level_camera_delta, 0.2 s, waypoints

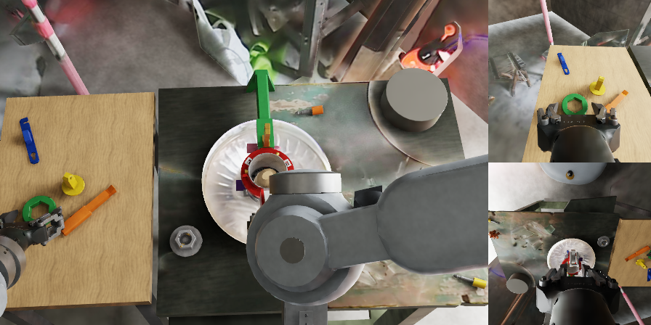R 47 724 258, -3 92 38, -100 -2 -2, 30. L -351 942 365, -2 73 68, 100 -3 7, 74. Camera 959, 0 90 44, 100 0 0

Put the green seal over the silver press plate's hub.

R500500500500500500501 L500501498499500500460
